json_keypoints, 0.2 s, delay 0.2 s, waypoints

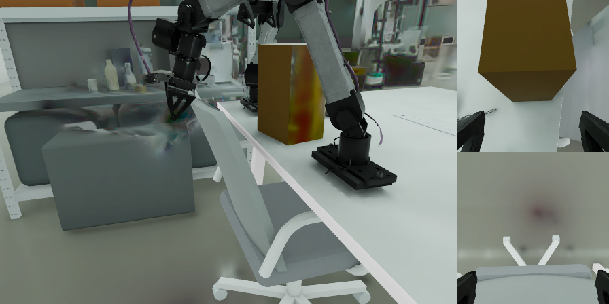R -362 -71 117, -33 1 -94, 0 100 1, 89. L -46 136 326, 12 -71 -70, -98 -17 0, 72. Camera -401 -880 302, 21 91 -36, 97 -23 -3
{"right": {"points": [-321.9, -71.8, 230.1, -361.7, -125.2, 116.4, -362.1, -16.2, 117.6]}, "left": {"points": [-60.5, 220.6, 409.9, -90.7, 127.8, 326.5, -0.5, 143.8, 326.3]}}

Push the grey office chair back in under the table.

{"right": {"points": [-264.7, -71.7, 214.7, -280.6, -131.0, 98.0, -277.8, -21.6, 93.4]}, "left": {"points": [-60.3, 221.0, 408.9, -90.9, 127.4, 326.3, -0.5, 143.4, 325.7]}}
